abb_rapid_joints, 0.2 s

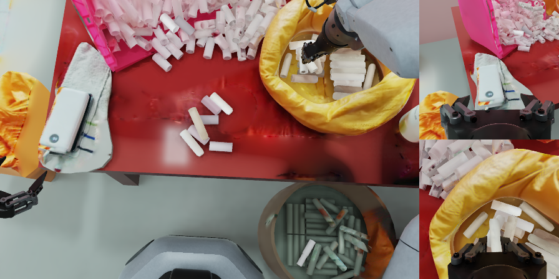R joints 48 71 -136 65 126 -34 -23, 617 -269 58, 15 9 -98, 47 -88 -1, 24. L joints 120 -70 -70 -137 -26 29 27, 306 329 146, 79 -21 -57, -27 -96 -3, 90. Camera 176 -51 907, 26 1 -97, 5 -100 0
T_ROB_R: MoveAbsJ [47.7,71.4,-135.5,64.7,126.5,-33.8,-23.2], vmax, fine, tool0;
T_ROB_R: g_MoveTo 24.4;
T_ROB_L: MoveAbsJ [120.3,-70.1,-70.3,-136.9,-25.6,29.2,27.3], vmax, fine, tool0;
T_ROB_L: g_MoveTo 89.8;

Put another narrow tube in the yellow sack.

T_ROB_R: MoveAbsJ [51.1,72.4,-137.8,66.9,127.8,-33.7,-24.5], vmax, fine, tool0;
T_ROB_R: g_MoveTo 31.1;
